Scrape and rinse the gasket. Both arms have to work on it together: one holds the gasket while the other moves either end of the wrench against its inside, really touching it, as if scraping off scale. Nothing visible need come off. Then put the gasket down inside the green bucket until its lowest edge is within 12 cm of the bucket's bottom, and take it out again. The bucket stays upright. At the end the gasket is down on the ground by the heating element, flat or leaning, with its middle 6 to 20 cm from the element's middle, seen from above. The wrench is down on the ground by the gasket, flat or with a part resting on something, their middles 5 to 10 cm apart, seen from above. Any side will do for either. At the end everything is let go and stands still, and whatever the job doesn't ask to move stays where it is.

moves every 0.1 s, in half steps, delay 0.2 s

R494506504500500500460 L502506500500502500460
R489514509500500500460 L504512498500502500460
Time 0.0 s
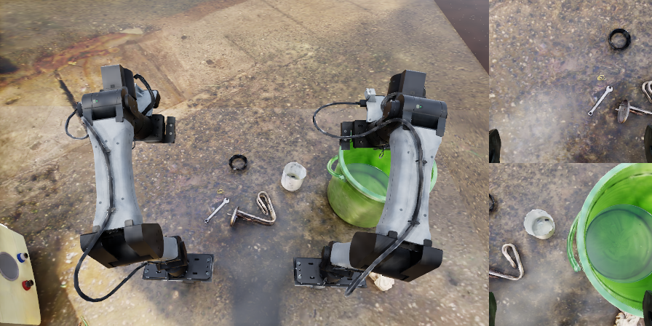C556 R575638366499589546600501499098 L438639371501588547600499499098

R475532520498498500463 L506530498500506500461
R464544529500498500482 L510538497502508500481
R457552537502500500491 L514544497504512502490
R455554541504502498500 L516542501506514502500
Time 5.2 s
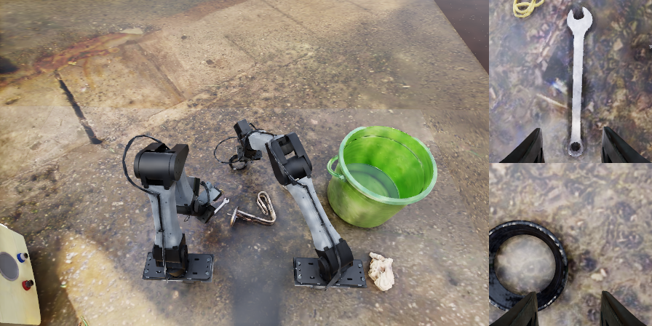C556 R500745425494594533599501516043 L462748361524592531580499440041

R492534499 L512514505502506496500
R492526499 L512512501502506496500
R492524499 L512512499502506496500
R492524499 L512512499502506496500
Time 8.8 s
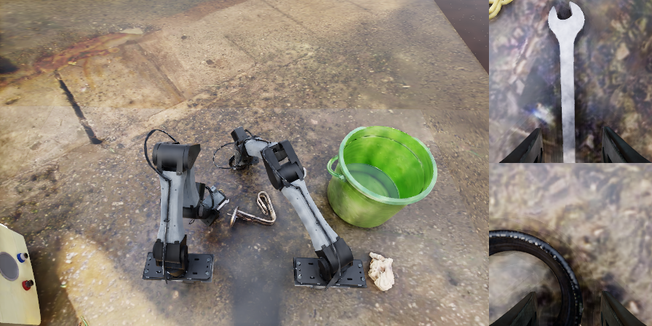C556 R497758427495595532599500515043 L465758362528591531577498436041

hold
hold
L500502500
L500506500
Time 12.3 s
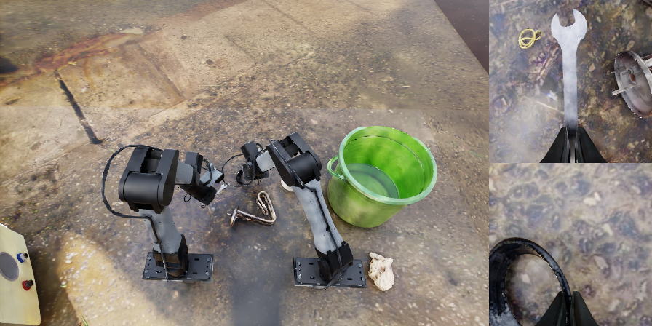C556 R507746401488589543598504520006 L468725366529595510581481444007

R479362520562494527495 L544412475459486491494
R486366505562494527495 L547414480459484491494
R501372482558494524495 L556414500465486491494
R495374486556494522495 L559426510473488490494
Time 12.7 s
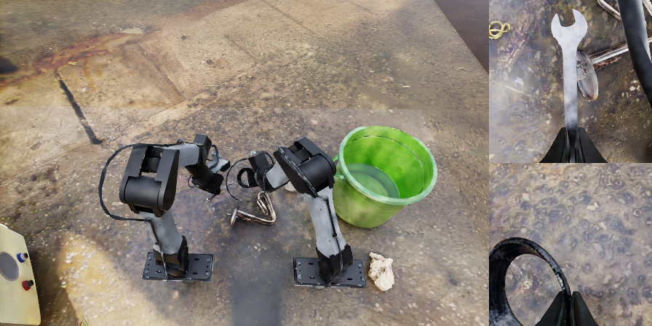C556 R509734394478577560597509525006 L475712365531595490583468454007

R483384515550496520495 L540454497477490492494
R482398525544498519495 L527472492483492493494
R482412529535498515495 L518482495490492495494
R486426527529498512495 L514482501496494494494
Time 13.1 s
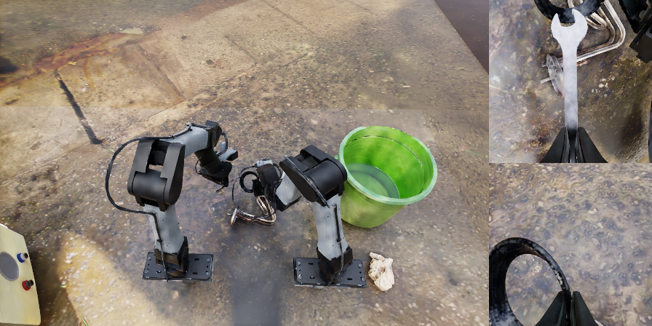C556 R510726388472566570595511529006 L482706367533593482583462460007

R486434527525500510495 L515480507502496494494
R486436527521500508495 L513480509503496492494
R488442525519500507495 L511480509503498492494
R488444523519500507495 L511480509503498492494
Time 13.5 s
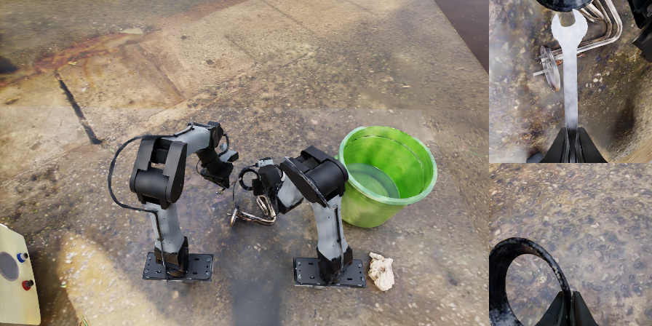C556 R510724388470562573595511529006 L482706366533592479584461463007

R488446523517500507495 L511482511504498494494
R489454519514500505495 L509484509504498494494
R493468515510500503495 L505488508
R497486508 L502490504
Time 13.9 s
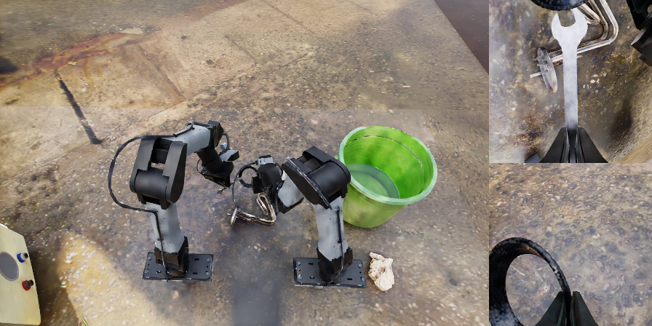C556 R509719390469557576595512530006 L483705367535592480584460463008

R498498504 L500492502
L500494502
L500494502
L500496502
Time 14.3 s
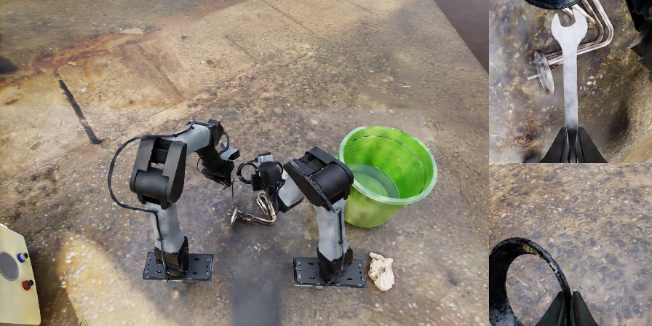C556 R509717391469555577595511530006 L484704367536591479583459463008

L500496502
L498496502
hold
hold
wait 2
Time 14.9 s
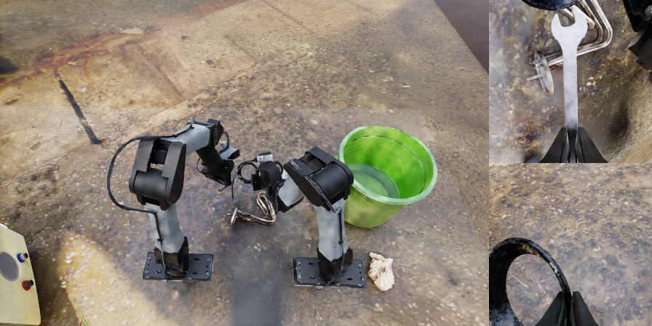C556 R509717391468555577595511531006 L484703367536591480583459463008

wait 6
L507508510
L511514519
L521526535
L527542546500500502494
L529556546
L527560546
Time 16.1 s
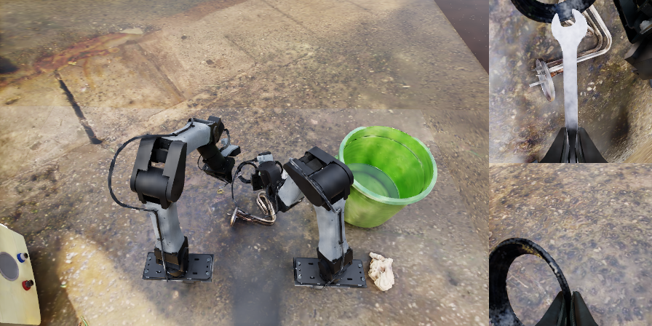C556 R509717391468555577595511531006 L486704372537591482583459462008

L520552547
L514548547
L499528542
L485512539
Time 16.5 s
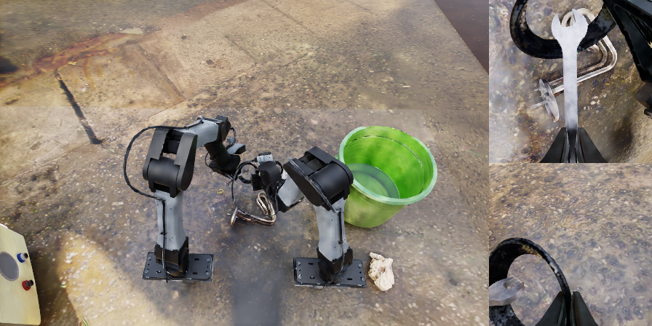C556 R509717391468555577595511530006 L489710378536591481583459462008

L476510522
L466518505494500504494
R504506494 L469536486494498504494
R506508494 L472546474494498506494
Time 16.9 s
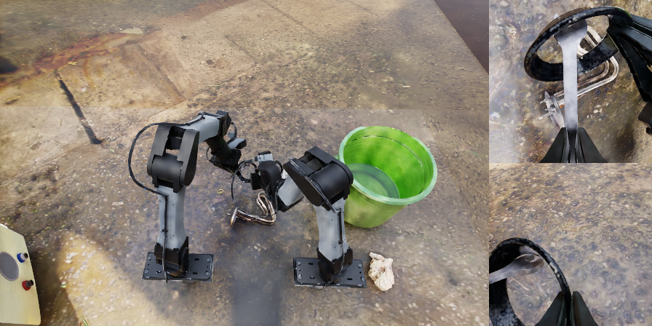C556 R508716392468554578594512531006 L489709383537591483582459461007

R508508493 L477554466494498506494
R508508493 L491546465
R506506496 L508534471
R504502498 L514528473
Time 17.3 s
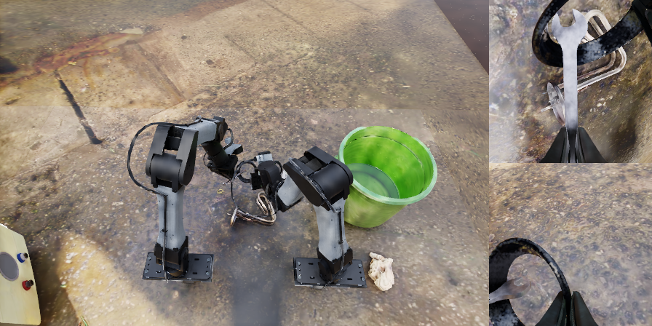C556 R508717392468555577594512531006 L486715378537591479583458463007

R502496502 L522522472
R502496502 L530518478
R500494504 L527512486
R500496502 L520506495
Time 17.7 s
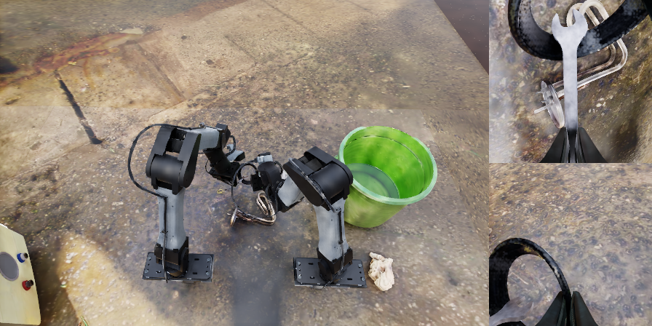C556 R508718391468556577594511531006 L490718373536591479583458462007

R500494502 L494506504
R500496502 L475506512
R498496502 L465504521
R498496502 L460500527
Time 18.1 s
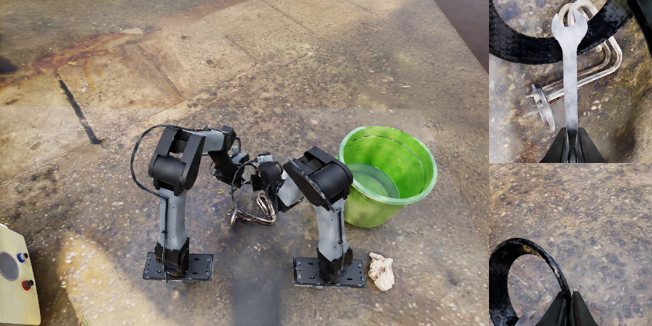C556 R509718391469556577595511531006 L492718373536591480583459462008

L466492535
L472488534
L482490529496504504494
L486494521492504505494
